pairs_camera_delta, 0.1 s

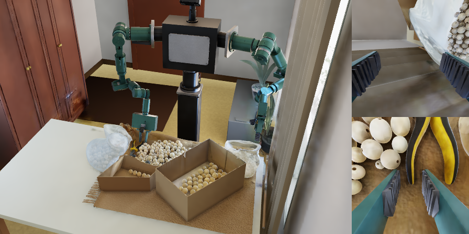R -204 145 2115, -10 97 22, -96 -16 23, 28. L 439 95 1808, -25 82 -52, 8 55 83, 80. Camera 1335, 0 -83 -56

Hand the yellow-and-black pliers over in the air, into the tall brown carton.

R: position x=-1 y=+3 z=-5 rotation rx=+0.1 ry=-0.2 rz=+0.0 grip=-2 | L: position x=+0 y=+0 z=+0
